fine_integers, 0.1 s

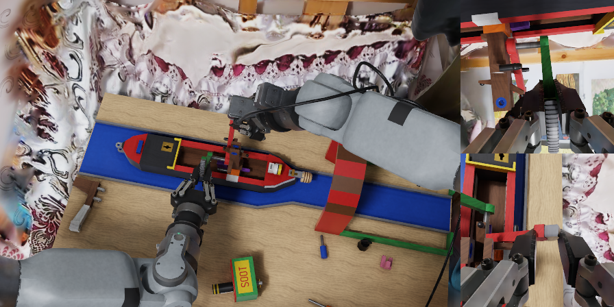R 626 64 280, 33 47 -82, 94 -16 29, 22. L 534 123 250, 92 -15 -36, 17 99 2, 10. Camera 106 59 1290, 40 1 -92, 3 -100 0
62553,6371,27966,-21267,-19406,-8844,2177,53438,12268,24974,1761,19341,-958,1001

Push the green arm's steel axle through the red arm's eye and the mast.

62555,6371,27966,-21270,-19389,-8856,0,53379,11938,24962,1699,19340,-969,0
